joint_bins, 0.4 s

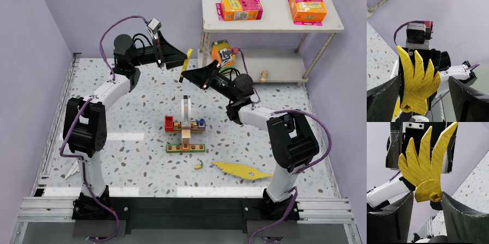R joints 24 105 59 66 -36 71, 395 4 299, 46 84 28, 57 -4 -82, 41. L joints -16 114 89 42 65 -76, 427 12 336, 15 -98 12, -49 3 87, 72. Camera -170 15 961, 49 0 -87, 0 -100 1

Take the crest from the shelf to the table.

128 128 128 128 128 128 0 128 128 127 132 127 126 61
